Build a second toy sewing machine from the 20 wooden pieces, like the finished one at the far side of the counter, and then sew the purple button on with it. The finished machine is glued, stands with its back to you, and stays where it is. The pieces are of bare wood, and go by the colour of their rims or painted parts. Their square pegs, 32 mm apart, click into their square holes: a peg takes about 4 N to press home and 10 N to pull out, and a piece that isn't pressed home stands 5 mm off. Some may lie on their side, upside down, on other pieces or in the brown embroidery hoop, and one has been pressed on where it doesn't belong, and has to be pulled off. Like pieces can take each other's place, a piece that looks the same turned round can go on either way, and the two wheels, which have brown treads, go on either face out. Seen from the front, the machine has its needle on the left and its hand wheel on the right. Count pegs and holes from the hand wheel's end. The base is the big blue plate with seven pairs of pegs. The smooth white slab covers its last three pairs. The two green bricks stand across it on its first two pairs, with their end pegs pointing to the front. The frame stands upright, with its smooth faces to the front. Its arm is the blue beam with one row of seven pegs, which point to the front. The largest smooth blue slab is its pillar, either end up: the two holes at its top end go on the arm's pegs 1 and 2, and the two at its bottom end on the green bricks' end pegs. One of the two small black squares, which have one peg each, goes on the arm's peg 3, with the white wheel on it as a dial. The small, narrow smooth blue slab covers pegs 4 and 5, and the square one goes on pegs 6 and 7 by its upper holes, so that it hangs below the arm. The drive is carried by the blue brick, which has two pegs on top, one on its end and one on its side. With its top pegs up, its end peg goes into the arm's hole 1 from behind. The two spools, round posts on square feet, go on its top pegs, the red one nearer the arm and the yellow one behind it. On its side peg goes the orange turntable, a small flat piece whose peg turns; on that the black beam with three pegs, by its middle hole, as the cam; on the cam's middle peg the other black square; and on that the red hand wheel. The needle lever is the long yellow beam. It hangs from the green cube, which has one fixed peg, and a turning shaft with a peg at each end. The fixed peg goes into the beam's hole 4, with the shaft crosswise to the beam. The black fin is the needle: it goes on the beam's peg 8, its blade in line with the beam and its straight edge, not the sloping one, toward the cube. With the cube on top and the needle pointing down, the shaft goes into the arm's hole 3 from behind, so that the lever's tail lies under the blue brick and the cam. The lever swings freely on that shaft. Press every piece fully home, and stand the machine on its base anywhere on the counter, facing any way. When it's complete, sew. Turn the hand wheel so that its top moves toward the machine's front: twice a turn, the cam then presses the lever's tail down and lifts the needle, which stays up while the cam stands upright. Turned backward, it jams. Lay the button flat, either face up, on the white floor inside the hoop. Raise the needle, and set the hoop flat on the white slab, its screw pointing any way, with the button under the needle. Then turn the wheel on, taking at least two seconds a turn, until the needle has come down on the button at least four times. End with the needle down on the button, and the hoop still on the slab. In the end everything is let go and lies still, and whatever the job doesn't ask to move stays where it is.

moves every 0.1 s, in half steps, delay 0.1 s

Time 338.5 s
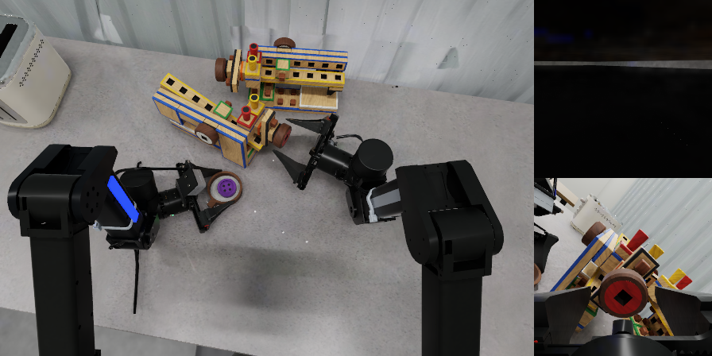C568 R505657336413501549535433565071 L476685318589525538461500592080

L498508500
L498508500
L498506500
L498506500
L498506500
L498506500
L498506500
L498492502
L498478502500500500490
L487464509502492500490
L477452516504488498490
